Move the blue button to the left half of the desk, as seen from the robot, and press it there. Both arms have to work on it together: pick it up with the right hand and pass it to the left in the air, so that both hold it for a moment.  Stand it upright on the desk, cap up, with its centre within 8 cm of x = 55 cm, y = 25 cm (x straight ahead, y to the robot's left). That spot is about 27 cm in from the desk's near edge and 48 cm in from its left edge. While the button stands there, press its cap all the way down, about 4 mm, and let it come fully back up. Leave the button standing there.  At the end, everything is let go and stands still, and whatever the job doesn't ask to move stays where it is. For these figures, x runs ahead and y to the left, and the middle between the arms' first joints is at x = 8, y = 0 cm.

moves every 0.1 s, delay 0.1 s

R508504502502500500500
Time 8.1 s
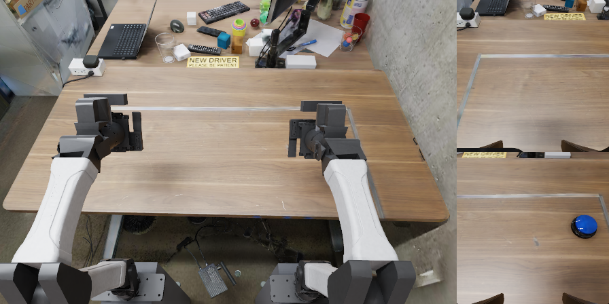C557 R560671364498570572600501502074 L432667365496563577600502503074

R517509503504499500500
R532520504507498500500
R541537500506497500500
R549552501506494500500
R552558502507492501500
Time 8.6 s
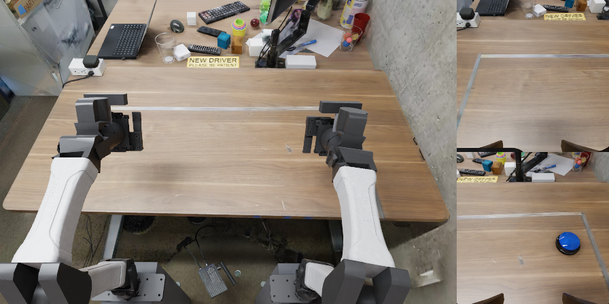C557 R574671369503555583600499497074 L432667365496563577600502503074

R553561504508490502500
R549566506507488503500
R542573511507487505500
R536574517508487506500
R517572525507488507500
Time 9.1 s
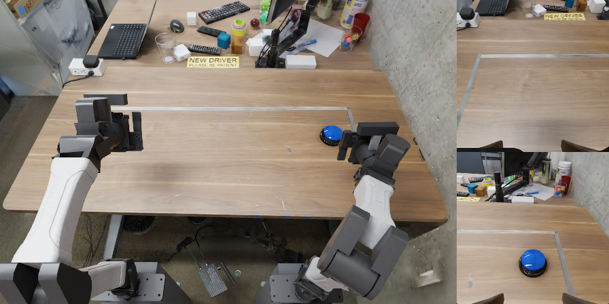C557 R604684378503532595600494499074 L432667365496563577600502503074

R501570529505489508500
R487561527503491509500
R482553525501493510500
R482538520500495509500
R486528515500497508500
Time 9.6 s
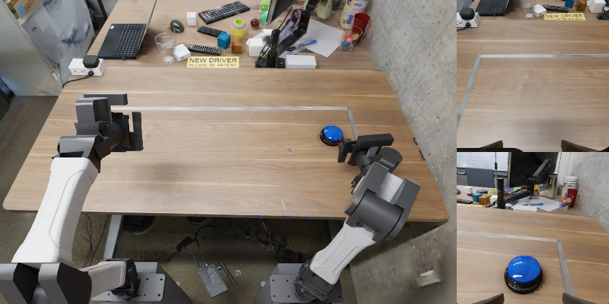C557 R609702391494518598600494507074 L432667365496563577600502503074

R491518509500498506500
R493515504498499506500
R494515501497499505500
R494514500497499504500
R494515500497499504500
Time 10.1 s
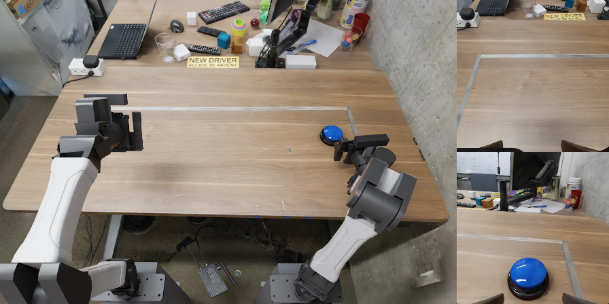C557 R608704394493515599600496508074 L432667365496563577600502503074

R494515500497499504500
R494513500497499504500
R496507500498499502500
R498503500
R499502499
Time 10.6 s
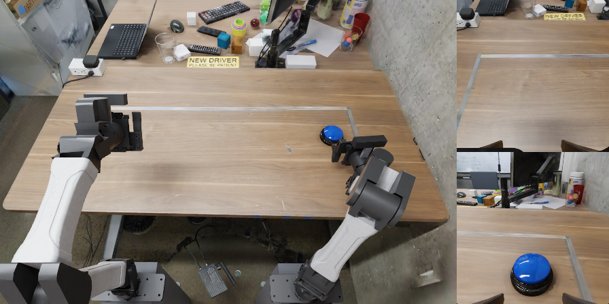C557 R607708394492517598600499508074 L432667365496563577600502503074

R499502499
R499502500
hold
hold
hold
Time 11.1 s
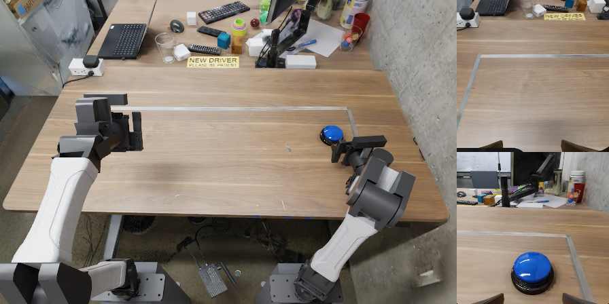C557 R607708394492518598600500509074 L432667365496563577600502503074

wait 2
R499504505
R499509509
R498515516501500500500
R500517521
R501515522
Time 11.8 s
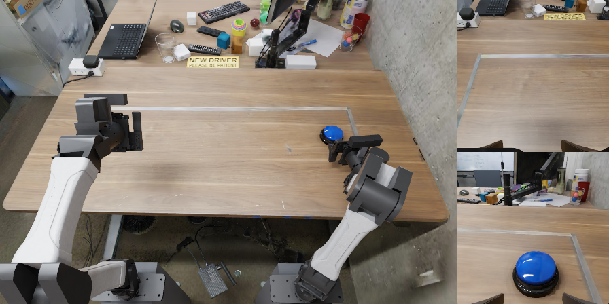C557 R605712398489518598599500512074 L432667365496563577600502503074

R503512521501503500500
R505506517502504500500
R506502514502504500500
R506500507501504500500
R506499504501504500500
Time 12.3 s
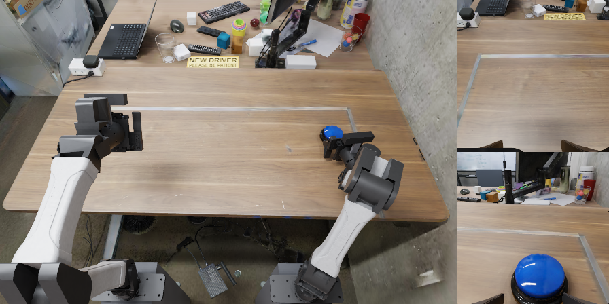C557 R603717405487517598599500513074 L432667365496563577600502503074

R506499501501504500500
R506499501501504500500
R505499500501503500500
R505499500501503500500
R504500500
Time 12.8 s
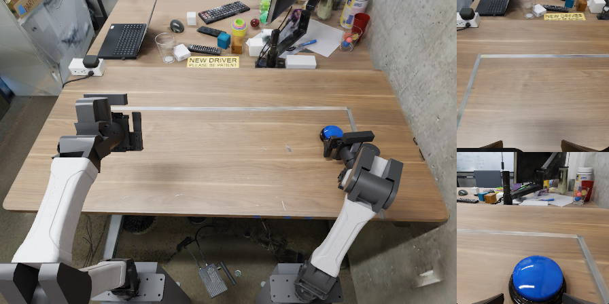C557 R604717406489516598599500511074 L432667365496563577600502503074

R503501500
hold
hold
hold
hold
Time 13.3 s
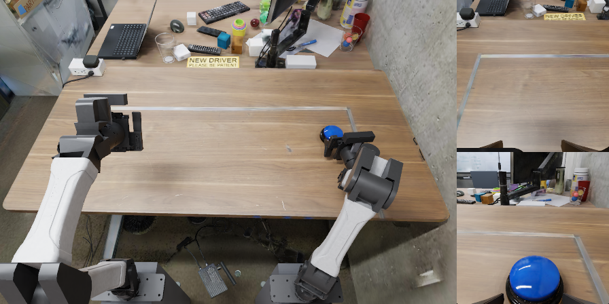C557 R605717406491516598600500509074 L432667365496563577600502503074

R500500502
R501500505
R501500505
R500499507
R499500508
R498501508
R498502507
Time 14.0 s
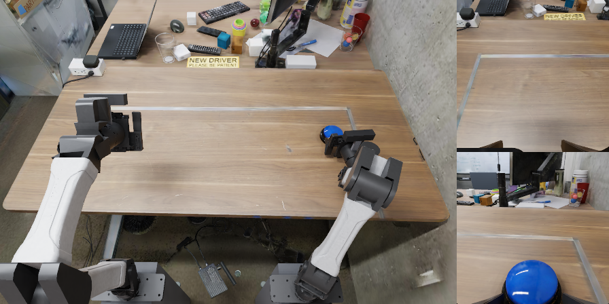C557 R606716408491515598600500509074 L432667365496563577600502503074

R498502504
R498502502
R498502501
R498502501
R498502501
R498502501
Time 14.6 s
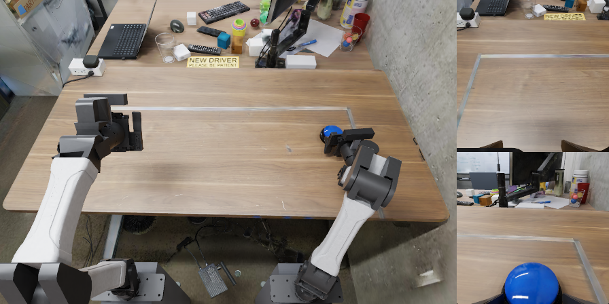C557 R606716410491515598600500509074 L432667365496563577600502503074

R498501501
hold
hold
hold
hold
R500500500500500500471
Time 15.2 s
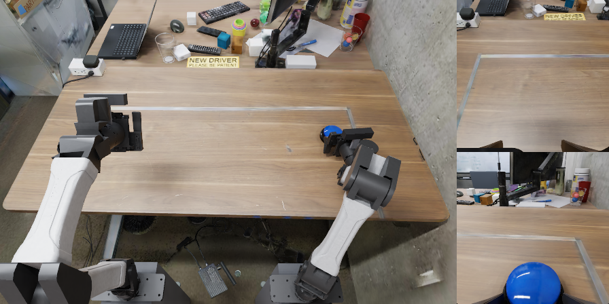C557 R605717410491516598600500509074 L432667365496563577600502503074

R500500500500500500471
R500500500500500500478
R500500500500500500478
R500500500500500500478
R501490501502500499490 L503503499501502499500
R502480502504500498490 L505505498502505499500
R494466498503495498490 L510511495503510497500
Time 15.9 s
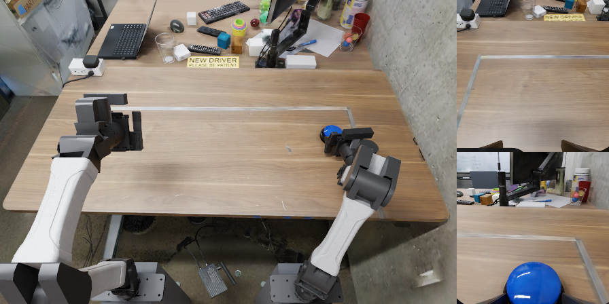C557 R605717410491516598600500509068 L432666366497562578600502503074

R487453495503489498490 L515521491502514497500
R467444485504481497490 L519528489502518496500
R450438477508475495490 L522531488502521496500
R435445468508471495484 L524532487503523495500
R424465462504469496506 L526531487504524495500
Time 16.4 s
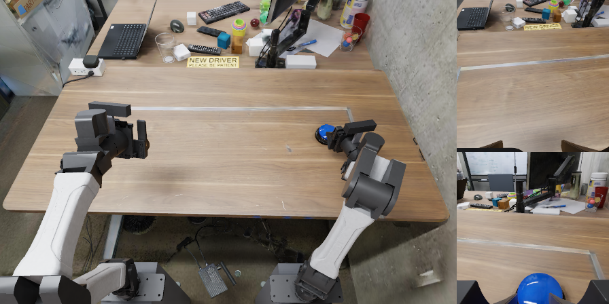C557 R597704406477515596597501523042 L438671365513554583599498486074

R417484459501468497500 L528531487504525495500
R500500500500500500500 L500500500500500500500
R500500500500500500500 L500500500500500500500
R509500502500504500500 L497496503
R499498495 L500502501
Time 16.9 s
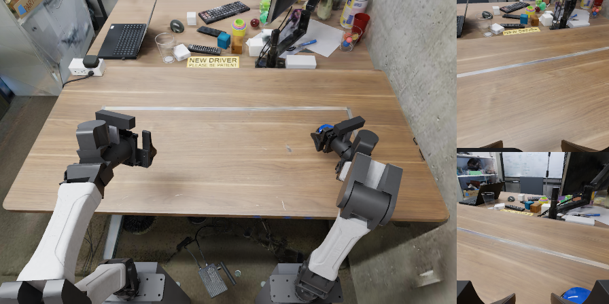C557 R583699402460515590591501541045 L442674364526549583596496472074

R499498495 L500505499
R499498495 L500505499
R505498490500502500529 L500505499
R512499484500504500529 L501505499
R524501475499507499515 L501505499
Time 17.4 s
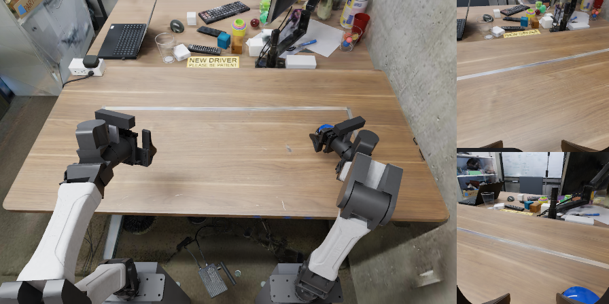C557 R583700401460516590591501540067 L442674364526548584596497472074

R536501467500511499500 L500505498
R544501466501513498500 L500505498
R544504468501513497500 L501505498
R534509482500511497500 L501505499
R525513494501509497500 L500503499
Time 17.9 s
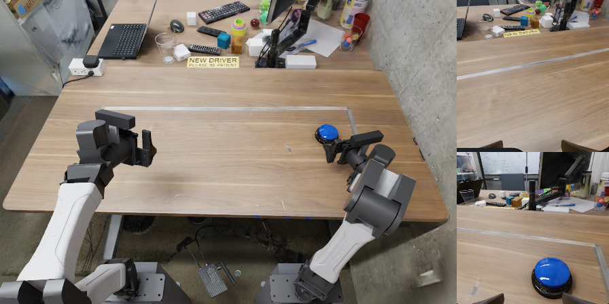C557 R598703392474517595597503526074 L442674364526548584596497472074

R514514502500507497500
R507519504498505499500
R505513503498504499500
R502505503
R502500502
